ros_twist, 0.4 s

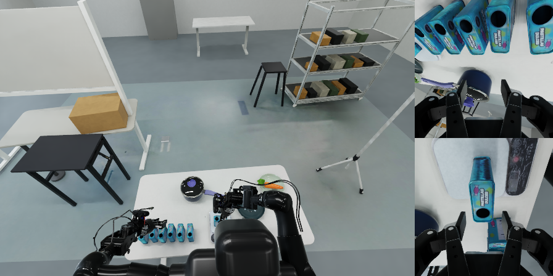R 330 10 155, 0 29 -96, -100 4 1, 55. L 316 357 176, 48 -39 -79, 29 92 -27, 56. Camera -77 63 1296, 69 0 -73, -3 -100 -3

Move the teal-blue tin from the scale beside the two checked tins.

right_twist: {linear: {x: -0.001, y: -0.011, z: 0.006}, angular: {x: -0.01, y: 0.01, z: 0.05}}
right_gripper: {position: 0.056}
left_twist: {linear: {x: 0.000, y: 0.000, z: 0.000}, angular: {x: 0.00, y: 0.00, z: 0.00}}
left_gripper: {position: 0.056}
